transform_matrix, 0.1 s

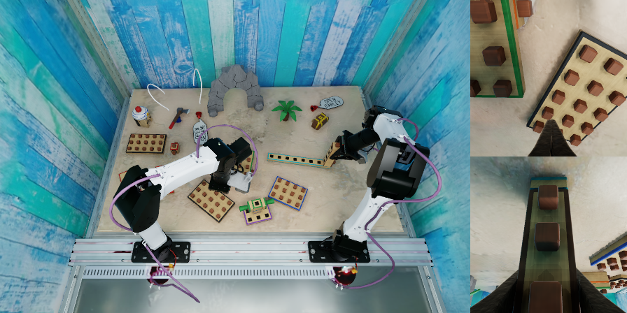R 340 -324 89, 5 52 -86, -99 16 3, 31. L 212 95 96, 7 7 -100, -98 21 -5, 0. Camera -152 25 943, 49 2 -87, 0 -100 -2
right matrix: -0.154 -0.987 0.054 0.340 -0.842 0.160 0.515 -0.324 -0.517 0.033 -0.855 0.089; gripper: 0.031
left matrix: -0.204 -0.977 0.067 0.212 -0.975 0.209 0.074 0.095 -0.086 -0.051 -0.995 0.096; gripper: 0.000

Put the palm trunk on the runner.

right matrix: -0.154 -0.987 0.054 0.339 -0.842 0.160 0.515 -0.324 -0.517 0.034 -0.855 0.091; gripper: 0.055
left matrix: -0.205 -0.976 0.068 0.212 -0.975 0.210 0.074 0.095 -0.087 -0.051 -0.995 0.096
